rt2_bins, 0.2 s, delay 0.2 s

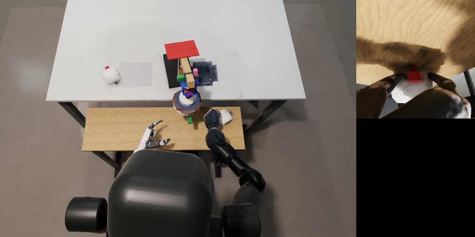R 473 -220 -70, 34 -51 -79, 83 56 0, 35, tips -1 86 169, 6 142 174, -6 102 117, -26 105 118, -44 107 116. L 374 36 30, 43 -90 -3, 90 43 4, 86, tips -7 55 180, -6 158 187, 9 98 122, 27 101 123, 45 104 119. Camera 12 -37 1085, 37 1 -93, 4 -100 0

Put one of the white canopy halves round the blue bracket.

0 128 128 128 128 128 128 255 128 128 128 128 128 128 128 128 128 128 128 128 128 128 128 128 128 128 128 128 128 6 128 128 128 128 128 128 128 128 128 128 128 128 128 128 128
